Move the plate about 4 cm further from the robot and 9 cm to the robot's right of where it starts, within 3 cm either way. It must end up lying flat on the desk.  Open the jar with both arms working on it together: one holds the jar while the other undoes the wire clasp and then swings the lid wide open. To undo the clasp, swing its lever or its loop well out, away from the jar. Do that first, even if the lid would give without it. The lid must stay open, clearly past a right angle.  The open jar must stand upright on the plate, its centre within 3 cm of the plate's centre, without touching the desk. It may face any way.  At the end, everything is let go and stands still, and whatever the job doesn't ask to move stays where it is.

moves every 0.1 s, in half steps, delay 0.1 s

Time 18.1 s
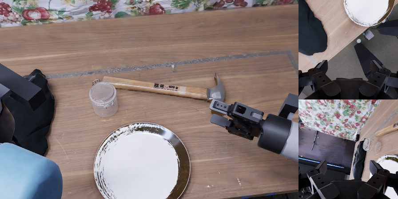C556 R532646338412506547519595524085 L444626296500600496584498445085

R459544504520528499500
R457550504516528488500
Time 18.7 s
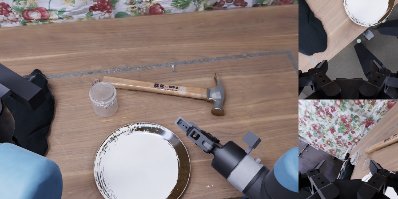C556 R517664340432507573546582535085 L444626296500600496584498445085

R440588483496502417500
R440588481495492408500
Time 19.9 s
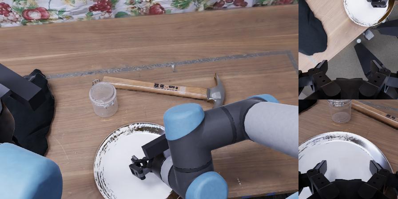C556 R499690334463570561585500553085 L444626296500600496584498445085

R501502496
R501504496
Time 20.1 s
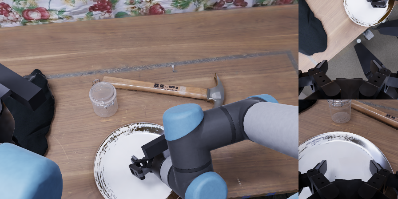C556 R499691334463570560585500553085 L444626296500600496584498445085

hold
hold
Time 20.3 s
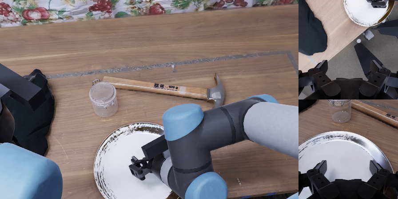C556 R499691334463571560585500553085 L444626296500600496584498445085

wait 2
R500504498
R502510500
R502518502
R503526505
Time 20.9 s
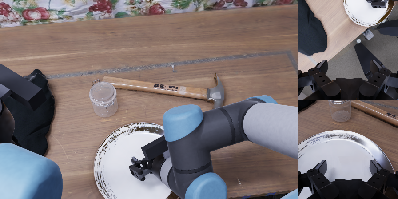C556 R499692334463571560585500553085 L444626296500600496584498445085

R504528503
R504528503
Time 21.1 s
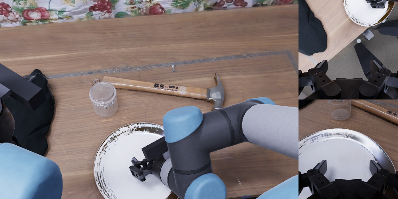C556 R500694334463571560585500553085 L444626296500600496584498445085

R502520502
R502514502498498500500
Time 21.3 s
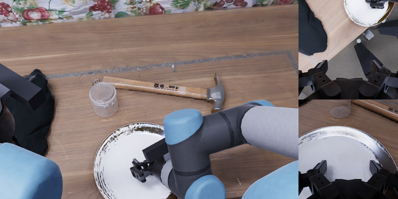C556 R500697334463571560585500553085 L444626296500600496584498445085

R502506500
hold
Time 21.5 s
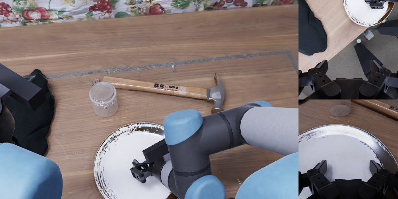C556 R500697334462571560585500553085 L444626296500600496584498445085

hold
hold
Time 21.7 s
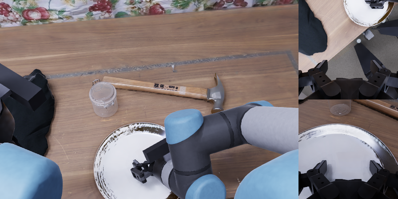C556 R500698334462571559584500554085 L444626296500600496584498445085

R500502500
R500504500
R500506500
R500506498
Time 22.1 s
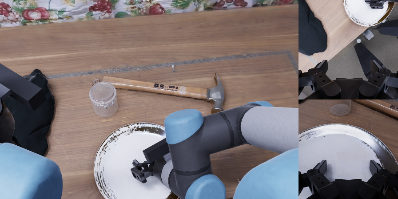C556 R500698335462571559584500554085 L444626296500600496584498445085

R500506498
R500506498
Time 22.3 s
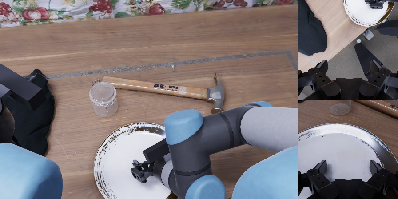C556 R500698335462571559584500554085 L444626296500600496584498445085

R500506498
R500506498
